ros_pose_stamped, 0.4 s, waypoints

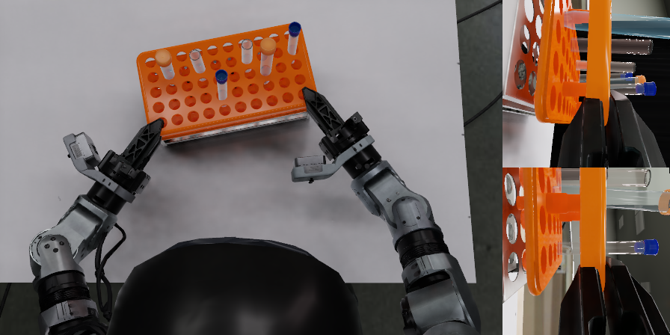R 332 -68 124, 79 62 0, 0 0 100, 2. L 278 140 124, 85 -52 0, 0 0 100, 2. Camera 110 5 798, 17 1 -99, 4 -100 0
right_pose: {position: {x: 0.3319, y: -0.0679, z: 0.1241}, orientation: {x: 0.309, y: 0.637, z: 0.636, w: 0.308}}
right_gripper: {position: 0.0025}
left_pose: {position: {x: 0.2782, y: 0.1399, z: 0.1239}, orientation: {x: 0.617, y: 0.346, z: 0.345, w: 0.617}}
left_gripper: {position: 0.0024}

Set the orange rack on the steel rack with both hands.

right_pose: {position: {x: 0.3322, y: -0.0678, z: 0.1219}, orientation: {x: 0.309, y: 0.636, z: 0.637, w: 0.309}}
right_gripper: {position: 0.0000}
left_pose: {position: {x: 0.2807, y: 0.1423, z: 0.1239}, orientation: {x: 0.613, y: 0.346, z: 0.351, w: 0.617}}
left_gripper: {position: 0.0000}
